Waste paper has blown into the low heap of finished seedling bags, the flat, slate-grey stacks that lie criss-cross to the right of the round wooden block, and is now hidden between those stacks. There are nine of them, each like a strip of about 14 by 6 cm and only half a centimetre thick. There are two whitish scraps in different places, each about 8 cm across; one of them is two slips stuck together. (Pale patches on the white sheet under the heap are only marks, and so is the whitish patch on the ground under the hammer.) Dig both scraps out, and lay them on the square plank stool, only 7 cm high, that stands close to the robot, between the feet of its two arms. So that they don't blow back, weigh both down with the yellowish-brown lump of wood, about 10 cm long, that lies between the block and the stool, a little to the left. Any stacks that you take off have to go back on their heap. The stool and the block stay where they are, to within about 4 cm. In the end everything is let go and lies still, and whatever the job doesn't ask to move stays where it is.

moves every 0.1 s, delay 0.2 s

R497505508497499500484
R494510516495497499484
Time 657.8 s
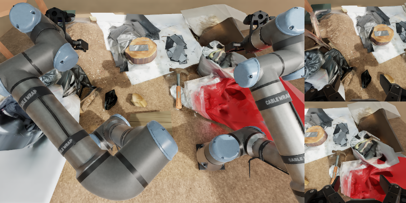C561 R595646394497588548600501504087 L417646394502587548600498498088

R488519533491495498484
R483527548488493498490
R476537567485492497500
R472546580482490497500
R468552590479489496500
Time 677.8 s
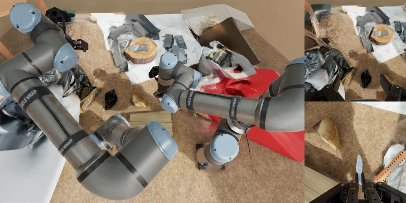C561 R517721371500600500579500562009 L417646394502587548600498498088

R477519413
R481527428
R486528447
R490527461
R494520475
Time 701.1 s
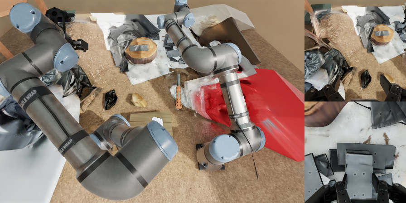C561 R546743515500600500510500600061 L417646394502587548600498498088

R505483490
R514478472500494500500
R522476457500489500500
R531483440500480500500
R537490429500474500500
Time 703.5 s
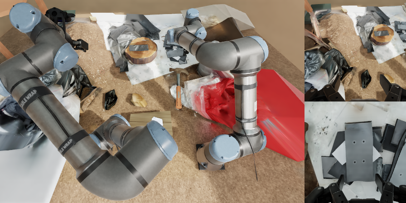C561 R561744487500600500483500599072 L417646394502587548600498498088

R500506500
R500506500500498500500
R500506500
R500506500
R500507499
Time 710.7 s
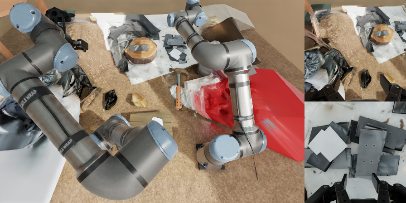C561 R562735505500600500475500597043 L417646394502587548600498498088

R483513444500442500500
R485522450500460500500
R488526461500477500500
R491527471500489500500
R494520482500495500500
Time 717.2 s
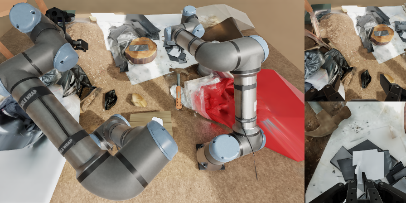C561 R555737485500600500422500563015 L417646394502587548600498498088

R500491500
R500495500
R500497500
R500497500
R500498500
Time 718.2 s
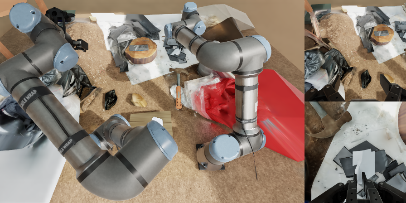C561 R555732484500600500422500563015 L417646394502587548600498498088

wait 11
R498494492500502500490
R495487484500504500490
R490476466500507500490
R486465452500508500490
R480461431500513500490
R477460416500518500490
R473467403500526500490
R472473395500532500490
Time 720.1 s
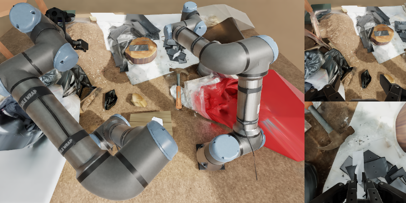C561 R551724471500600500428500569015 L417646394502587548600498498088

R471479390501535500490
R471483387501536500490
R471486386501536500490
R471487386500536500490
R471487386500536500490
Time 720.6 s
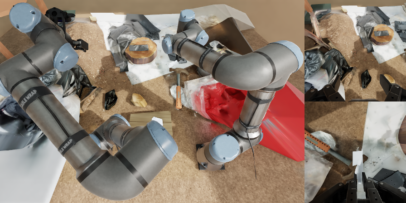C561 R543717439500600500455500589015 L417646394502587548600498498088

R471488386500536500490
R471488386500535500490
R471488386500535500490
R472488386500537500490
R472488386500539500490
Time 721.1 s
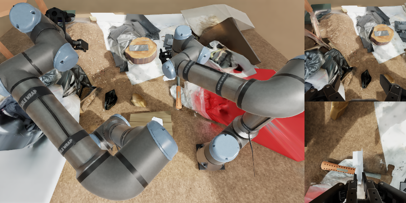C561 R534713404500600500491500600015 L417646394502587548600498498088

R472491388500535500490
R472495391500530500490
R472503397500520500490
R473510402500512500490
R475518413500506500490
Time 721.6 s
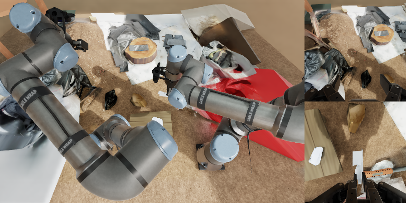C561 R525710371500600500526500597015 L417646394502587548600498498088

R477523423500503500490
R480530435
R483535444
R486539455
R488541463
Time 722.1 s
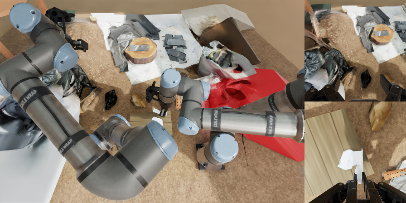C561 R518716347500600500531500595015 L417646394502587548600498498088

R491538472
R494535479
R496525486
R498516492
R499509496
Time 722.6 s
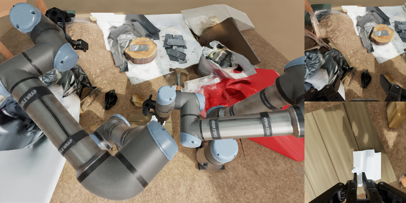C561 R515727337500600500531500595015 L417646394502587548600498498088

R500504498
R500502499
hold
hold
hold
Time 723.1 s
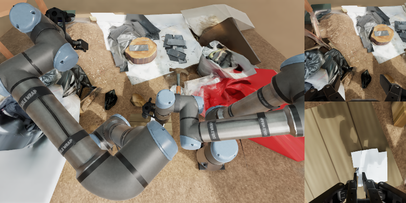C561 R515730336500600500531500595015 L417646394502587548600498498088

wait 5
R500500500500500500519
R500499500500500500519
R500499500500500500519
R500499500500500500519
R496492505500500500513
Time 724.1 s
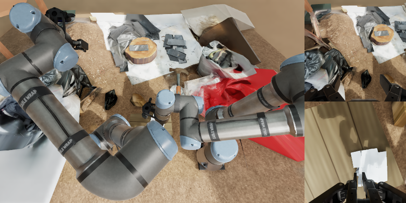C561 R515730336500600500532500595021 L417646394502587548600498498088

R493484510
R482478525500502500540
R473474539500503500540
R461479556500513500540
R452485569500521500540
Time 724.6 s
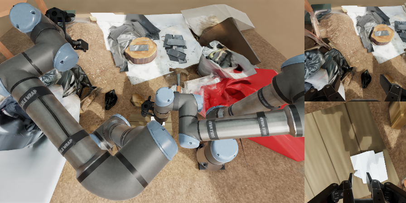C561 R512726340500600500532500595034 L417646394502587548600498498088

R446491579500527500540
R442496585500530501525
R440502588500532501514
R439506589500533501514
R446522580500526500500
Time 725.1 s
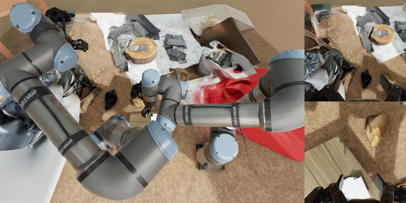C561 R497722361500600500553500585084 L417646394502587548600498498088

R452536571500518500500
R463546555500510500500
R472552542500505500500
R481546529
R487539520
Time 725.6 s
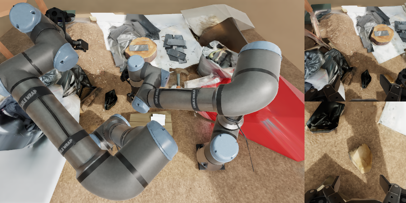C561 R483729380500600500570500572087 L417646394502587548600498498088

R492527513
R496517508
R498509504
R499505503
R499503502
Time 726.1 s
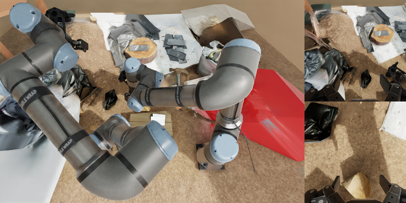C561 R479739386500600500571500571087 L417646394502587548600498498088

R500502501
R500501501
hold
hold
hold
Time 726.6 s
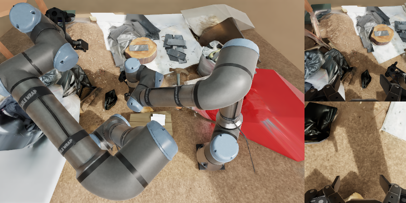C561 R478740387500600500571500571087 L417646394502587548600498498088

hold
R504497493497499497500
R507495486495498495500
R513490475492497491500
R517485465490496489500
R519483461488496488500
R519483460488496488500
R517485465489496489500
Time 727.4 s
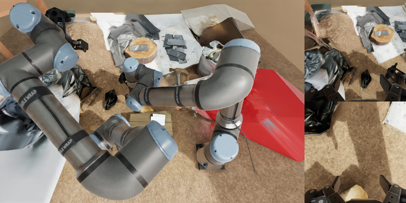C561 R482738381508599493569499572087 L417646394502587548600498498088

R514487471490497490500
R509490480493497493500
R505493487496498496500
R502495493498499498500
R501497496
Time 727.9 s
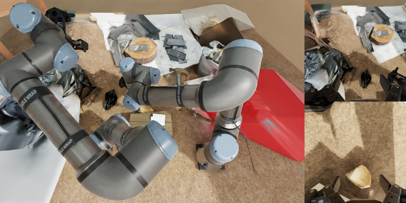C561 R487735372519597484567500575087 L417646394502587548600498498088

R500498498
R499498499
R499498499
hold
hold
hold
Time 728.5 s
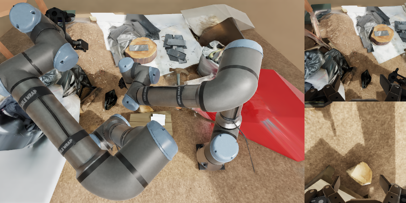C561 R487734371519597483566500575087 L417646394502587548600498498088

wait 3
R502504500496500498500
R503508499493500495500
R504512499489500493500
R506514499487500491500
R506515499486501491500
R506516498485501490500
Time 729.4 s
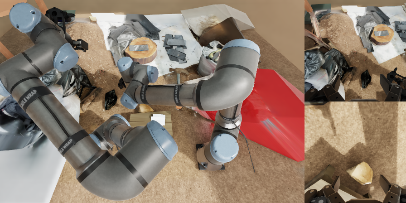C561 R487735371523595477566502575087 L417646394502587548600498498088

R506516498486501491500
R506516497488501492500
R505512498491500494500
R505511497494500496500
R505511497496500498500
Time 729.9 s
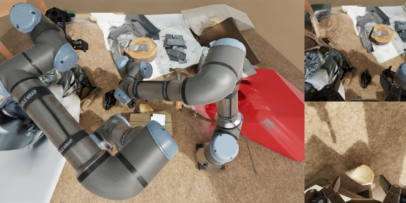C561 R489740370531588465567506574087 L417646394502587548600498498088

R505510497
R504510497
R505510497
R505510497
R504509497
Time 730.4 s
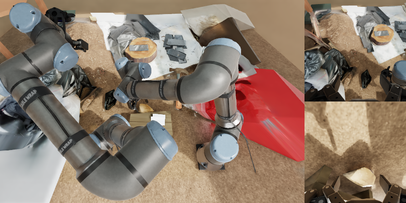C561 R490742369533586462567507574087 L417646394502587548600498498088

R504508497
R504508497
R503507497
R503507497
R503507497
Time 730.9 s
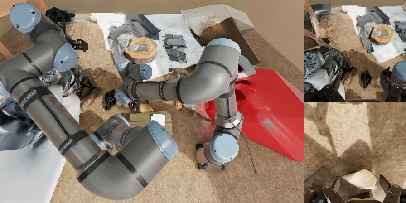C561 R491744368533586462567507574087 L417646394502587548600498498088

R503506498
R502506498
R502505498
R502505498
R502505498
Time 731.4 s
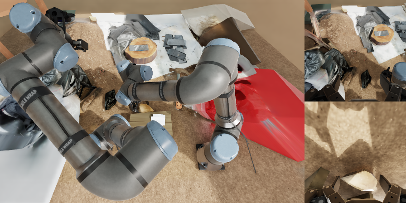C561 R491745368533586462567507574087 L417646394502587548600498498088

R503506498
R503506498
R503506498
R503506498
R502505498
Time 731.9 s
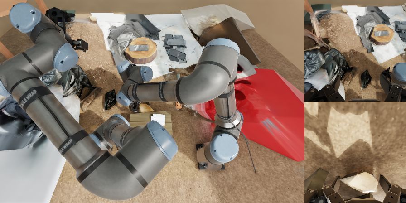C561 R491746368533586462567507574087 L417646394502587548600498498088

R502504498
R502503498
R502503498
R501502499
R501502499
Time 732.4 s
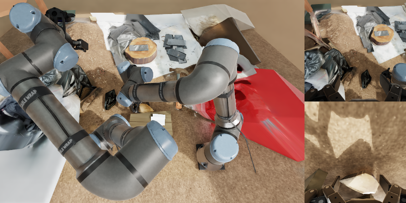C561 R492747367533586462567507574087 L417646394502587548600498498088

hold
hold
R500500500500500500468
R500499501500500500468
R500499501500500500468
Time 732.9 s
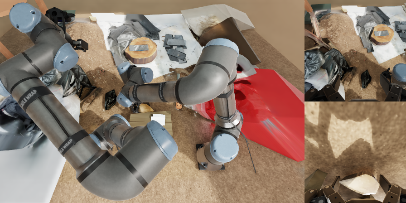C561 R492748367533586462567507574087 L417646394502587548600498498088

R500499501
R500499501500500500477
R500499501500500500477
R499499501501500500477
hold
R497491505
R495483508
R492470513
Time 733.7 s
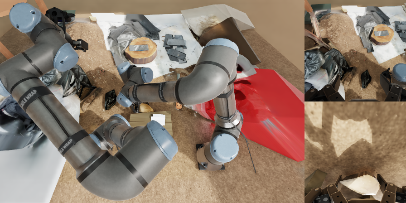C561 R492748367533586462567507574078 L417646394502587548600498498088

R490460518
R493448515
R498440511
R507435497
R515433485
